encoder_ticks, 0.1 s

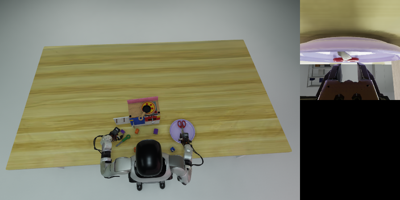R joints 18 -18 -9 8 14 6 19, 247 -256 38, 86 3 -51, -3 100 0, 23. L joints 2 39 1 2 -1 32 -51, 263 218 63, 51 -40 -76, 61 79 0, 53. Camera -110 -7 1299, 46 -1 -89, -4 -100 -1
2252,1844,1940,2139,2204,2114,2268,23,2066,2489,2063,2066,2042,2412,1469,53

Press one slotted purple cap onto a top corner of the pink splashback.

2273,1840,1930,2102,2218,2128,2271,23,2066,2489,2063,2066,2042,2412,1469,52
